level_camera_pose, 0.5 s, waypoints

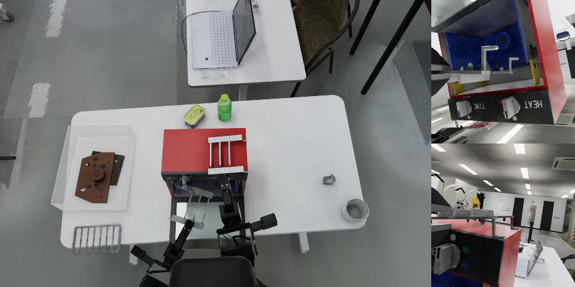R 5 1017 376, -17 3 99, 14 99 -1, 15. L -114 1151 279, 45 -1 89, 17 -98 -10, 4. Camera 1329, -2 89 45, 100 2 0
R501754344483503599514599499015 L471788320545499589517402490004

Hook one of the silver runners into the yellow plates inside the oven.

R501754344484503599514599499014 L480785349523504597523403499000
